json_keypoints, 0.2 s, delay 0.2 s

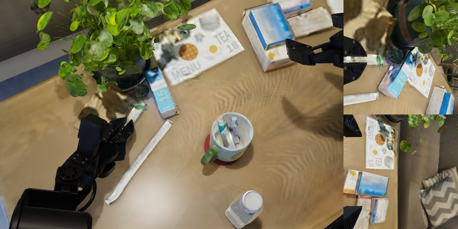R 429 -385 222, 76 2 -64, 3 -100 0, 108. L 499 3 22, 47 -68 -56, -82 -57 0, 12. Camera 161 68 882, 33 -18 -92, -48 -88 0
{"right": {"points": [337.5, -387.8, 299.1, 427.6, -321.2, 221.9, 431.0, -449.1, 221.6]}, "left": {"points": [441.5, 83.8, 89.5, 485.4, -6.6, 21.9, 511.7, 11.9, 21.9]}}

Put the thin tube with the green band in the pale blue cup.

{"right": {"points": [337.4, -387.8, 298.9, 427.4, -321.5, 221.8, 430.8, -448.5, 221.3]}, "left": {"points": [435.1, 89.7, 121.2, 479.2, 0.3, 52.8, 503.0, 16.8, 52.7]}}
